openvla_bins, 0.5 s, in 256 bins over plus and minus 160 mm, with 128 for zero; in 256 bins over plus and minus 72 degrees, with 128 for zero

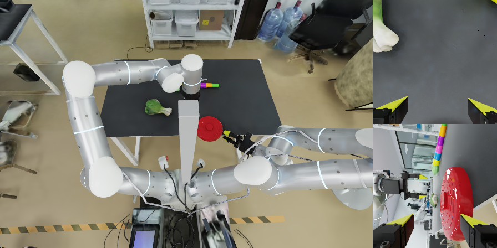R 233 68 1070, -82 -46 35, 10 49 87, 61. L 27 -108 1135, 0 49 87, 78 -55 31, 76. Camera 1023, 1 -49 -87

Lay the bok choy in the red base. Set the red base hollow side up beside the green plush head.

115 144 143 130 130 139 187 31 117 123 129 108 93 225
